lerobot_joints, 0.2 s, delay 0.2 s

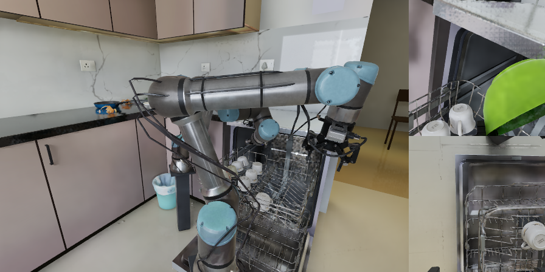R joints 62 -111 106 -81 -77 -68, 375 -364 826, 6 23 -97, -64 76 14, 87. L joints 14 -67 77 -44 -61 4, 357 50 766, 29 83 -48, 95 -22 21, 5. Camera -158 -838 1115, 24 92 -30, 97 -26 0
{"right_j1.pos": 62.0, "right_j2.pos": -111.0, "right_j3.pos": 105.6, "right_j4.pos": -81.1, "right_j5.pos": -76.7, "right_j6.pos": -67.6, "right_grip.pos": 100, "left_j1.pos": 14.3, "left_j2.pos": -66.9, "left_j3.pos": 77.1, "left_j4.pos": -43.6, "left_j5.pos": -60.8, "left_j6.pos": 4.4, "left_grip.pos": 6}

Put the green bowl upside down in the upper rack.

{"right_j1.pos": 62.0, "right_j2.pos": -111.0, "right_j3.pos": 105.6, "right_j4.pos": -81.1, "right_j5.pos": -76.7, "right_j6.pos": -67.6, "right_grip.pos": 100, "left_j1.pos": 20.8, "left_j2.pos": -49.3, "left_j3.pos": 74.5, "left_j4.pos": -48.6, "left_j5.pos": -49.1, "left_j6.pos": 29.6, "left_grip.pos": 0}
